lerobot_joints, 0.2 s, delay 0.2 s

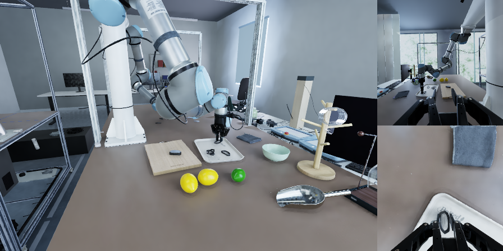R joints 45 -58 78 -75 119 32, 567 -292 29, 0 0 -100, 38 -93 0, 30. L joints -34 -108 -80 -224 -113 -25, 349 177 280, -1 -100 0, -100 1 0, 46. Camera 49 -1247 464, 29 91 -31, 95 -31 0
{"right_j1.pos": 45.3, "right_j2.pos": -58.4, "right_j3.pos": 78.0, "right_j4.pos": -74.5, "right_j5.pos": 119.5, "right_j6.pos": 31.9, "right_grip.pos": 35, "left_j1.pos": -34.4, "left_j2.pos": -108.0, "left_j3.pos": -79.6, "left_j4.pos": -223.7, "left_j5.pos": -112.8, "left_j6.pos": -24.6, "left_grip.pos": 52}

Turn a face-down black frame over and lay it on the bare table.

{"right_j1.pos": 46.1, "right_j2.pos": -58.8, "right_j3.pos": 80.7, "right_j4.pos": -77.1, "right_j5.pos": 119.9, "right_j6.pos": 31.3, "right_grip.pos": 0, "left_j1.pos": -34.4, "left_j2.pos": -108.0, "left_j3.pos": -79.6, "left_j4.pos": -223.7, "left_j5.pos": -112.8, "left_j6.pos": -24.6, "left_grip.pos": 52}
